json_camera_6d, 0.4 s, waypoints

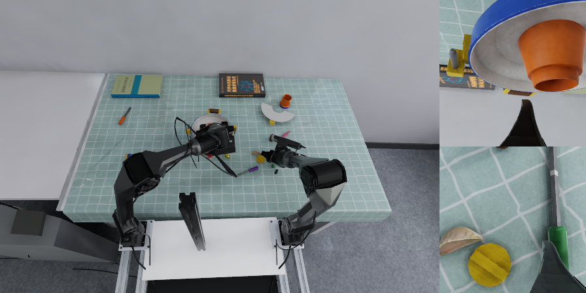R 260 60 1060, 19 13 97, 91 34 -23, 32. L -28 -76 948, -13 -23 96, -99 14 -10, 58. Camera 968, 2 -52 -85
{"right": {"position": [0.260, 0.060, 1.060], "rotation": [0.363, -0.930, 0.054, 0.912, 0.342, -0.226], "gripper": 0.032}, "left": {"position": [-0.028, -0.076, 0.948], "rotation": [0.111, 0.964, 0.244, -0.985, 0.138, -0.099], "gripper": 0.058}}

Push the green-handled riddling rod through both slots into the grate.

{"right": {"position": [0.261, 0.062, 1.081], "rotation": [0.360, -0.932, 0.045, 0.913, 0.342, -0.223], "gripper": 0.033}, "left": {"position": [-0.028, -0.076, 0.948], "rotation": [0.111, 0.964, 0.244, -0.985, 0.138, -0.099], "gripper": 0.058}}
